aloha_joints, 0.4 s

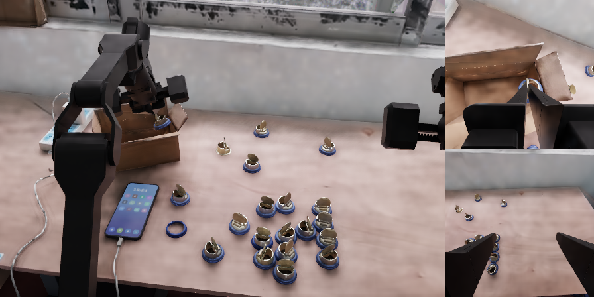R joints 0 69 75 -45 0 -1, 350 -230 279, 77 0 -64, 0 -100 1, 85. L joints 9 134 131 -55 4 -12, 575 305 136, 54 1 -84, 29 -94 18, 1. Camera -197 -1 623, 79 14 -59, 18 -98 0
[0.154, 2.347, 2.292, -0.952, 0.077, -0.212, 0.01, -0.007, 1.212, 1.308, -0.791, -0.004, -0.009, 0.99]

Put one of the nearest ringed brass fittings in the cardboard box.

[0.153, 2.397, 2.295, -0.951, 0.087, -0.213, 0.00, -0.007, 1.212, 1.308, -0.791, -0.004, -0.009, 0.99]
